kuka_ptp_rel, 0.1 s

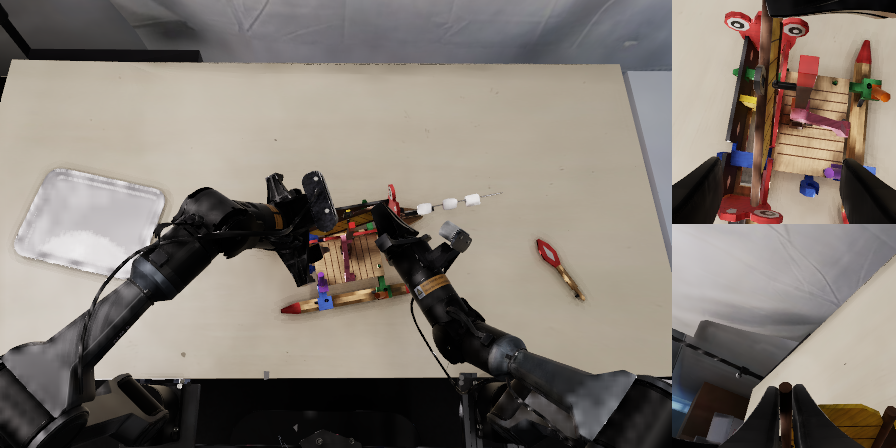R joints 48 79 -19 27 -50 46, 288 -86 220, 88 46 -11, 16 -50 -85, 6. L joints -41 85 -71 -14 51 39, 255 21 226, 25 -46 -85, -95 -30 -12, 59. Camera 7 2 933, 34 -2 -94, 0 -100 2

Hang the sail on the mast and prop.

R: PTP_REL {A1 0.05, A2 0.17, A3 -0.06, A4 0.01, A5 -0.12, A6 0.05}
R: GRIP(0.0)
L: GRIP(59.9)
